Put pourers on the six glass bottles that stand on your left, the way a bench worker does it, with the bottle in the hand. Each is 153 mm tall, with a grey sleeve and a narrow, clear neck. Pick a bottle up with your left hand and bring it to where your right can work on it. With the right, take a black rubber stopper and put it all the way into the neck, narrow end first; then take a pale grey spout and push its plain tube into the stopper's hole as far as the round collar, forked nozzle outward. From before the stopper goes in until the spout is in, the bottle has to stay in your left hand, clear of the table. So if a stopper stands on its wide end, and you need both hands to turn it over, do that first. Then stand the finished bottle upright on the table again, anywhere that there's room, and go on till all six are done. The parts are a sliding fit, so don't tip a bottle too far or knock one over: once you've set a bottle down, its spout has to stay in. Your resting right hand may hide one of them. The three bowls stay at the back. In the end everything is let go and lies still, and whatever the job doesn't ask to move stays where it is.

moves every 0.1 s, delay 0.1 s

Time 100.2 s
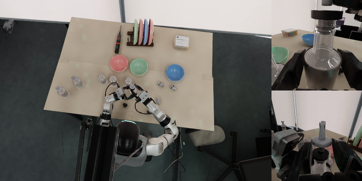C573 R493785344429492570571494570032e554803279 L500806346594498534534497406053e450818284

R499507500
R499510499
R499508499
R499508499
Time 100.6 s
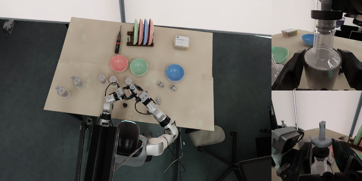C573 R493787344429492570571495570032e553804278 L500806346594498534534496406053e450818284

R500509500
R500508500
R499507499
R499509499
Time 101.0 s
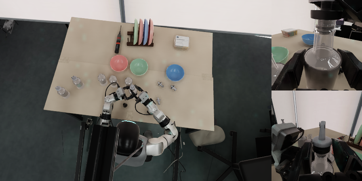C573 R493789344429492570571495571032e553804277 L500807346594498534534496406053e450818284

R500508499
R499508499
R499508499
R499508500
